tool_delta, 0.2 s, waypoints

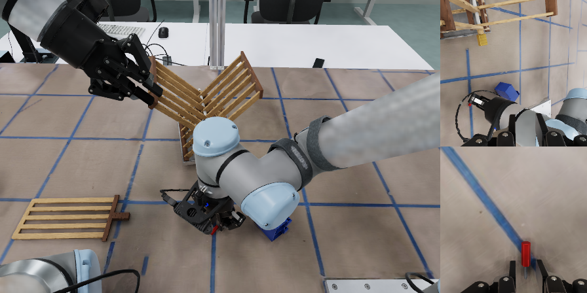R 4 614 332, 2 100 4, -81 0 58, 25. L -119 288 409, 71 71 0, 71 -71 0, 24. Camera 630, 1 72 70, 100 -1 0

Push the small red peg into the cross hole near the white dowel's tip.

R500500504500500500499 L500500500500500500501
